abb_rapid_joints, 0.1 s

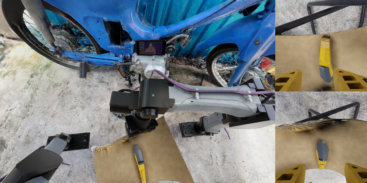R joints 80 106 102 -82 -22 68, 0 2 347, -36 12 -92, 17 -97 -20, 44. L joints -123 117 117 -86 -17 51, -179 -3 339, 22 -22 -95, -8 97 -24, 35. Camera -31 29 810, 41 -9 -91, -10 -99 5
T_ROB_R: MoveAbsJ [79.7,106.3,102.1,-82.3,-22.4,68.5], vmax, fine, tool0;
T_ROB_R: g_MoveTo 43.8;
T_ROB_L: MoveAbsJ [-123.0,117.4,117.1,-85.8,-17.3,51.0], vmax, fine, tool0;
T_ROB_L: g_MoveTo 35.1;

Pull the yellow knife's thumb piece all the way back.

Stop;
